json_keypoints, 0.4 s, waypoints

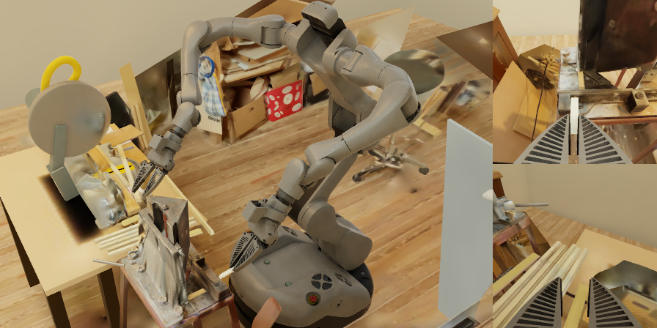R 693 -122 182, 77 25 -59, 38 -92 11, 38. L 618 391 203, 66 -2 -75, -4 -100 0, 10. Base. Camera 1202 1327 1320, -46 -69 -56, -83 55 0
{"right": {"points": [601.4, -151.3, 253.6, 682.3, -95.2, 179.2, 704.2, -148.2, 185.4]}, "left": {"points": [538.5, 393.8, 292.8, 617.1, 376.0, 202.7, 618.2, 406.1, 202.8]}, "base": [0.0, 0.0, 0.000]}

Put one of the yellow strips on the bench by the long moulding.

{"right": {"points": [599.1, -147.5, 223.9, 675.9, -105.4, 136.6, 686.4, -163.8, 137.9]}, "left": {"points": [538.5, 393.7, 292.8, 617.3, 381.0, 202.7, 618.0, 401.0, 202.7]}}
